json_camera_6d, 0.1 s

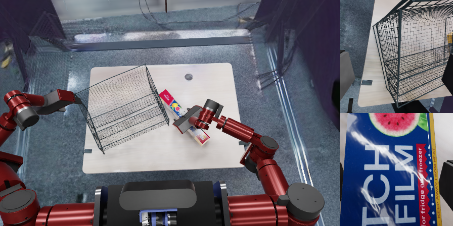R 66 15 1341, -24 -13 96, 77 -63 11, 78. L -429 -36 1133, 32 5 95, 89 -36 -28, 77. Camera 1291, -1 -36 -93
{"right": {"position": [0.066, 0.015, 1.341], "rotation": [-0.591, -0.766, -0.251, 0.769, -0.629, 0.108], "gripper": 0.078}, "left": {"position": [-0.429, -0.036, 1.133], "rotation": [-0.324, -0.933, 0.158, 0.890, -0.357, -0.283], "gripper": 0.077}}

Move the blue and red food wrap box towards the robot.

{"right": {"position": [0.066, 0.016, 1.341], "rotation": [-0.591, -0.766, -0.251, 0.769, -0.629, 0.109], "gripper": 0.072}, "left": {"position": [-0.429, -0.036, 1.133], "rotation": [-0.325, -0.933, 0.158, 0.890, -0.358, -0.282], "gripper": 0.077}}
